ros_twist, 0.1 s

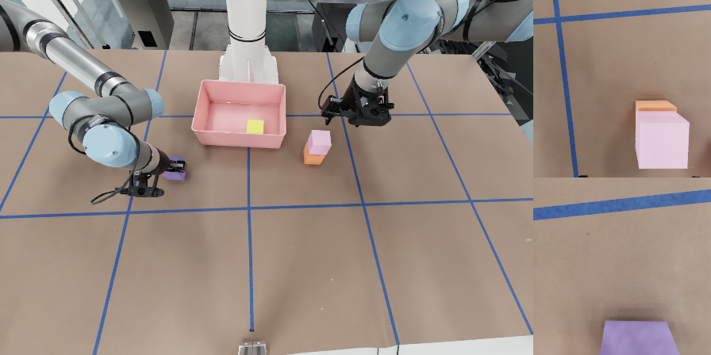R 466 -259 51, -31 3 -95, -9 -100 0, 58. L 404 277 199, -10 1 -99, -8 -100 0, 87. Camera 801 8 698, -41 7 -91, 5 100 5

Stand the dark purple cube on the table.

right_twist: {linear: {x: -0.014, y: 0.020, z: 0.115}, angular: {x: -0.01, y: -0.03, z: -0.04}}
right_gripper: {position: 0.088}
left_twist: {linear: {x: 0.000, y: 0.000, z: 0.000}, angular: {x: 0.00, y: 0.00, z: 0.00}}
left_gripper: {position: 0.088}
